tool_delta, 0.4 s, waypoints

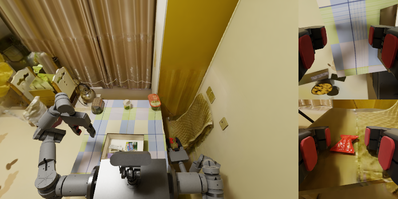R 307 1432 654, -11 34 93, 99 -1 12, 89. L -490 1028 511, 0 100 -1, 98 0 -18, 106. Camera 1695, 2 75 66, 100 -3 0

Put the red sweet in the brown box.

R496498501500500500497 L500500500500500500501
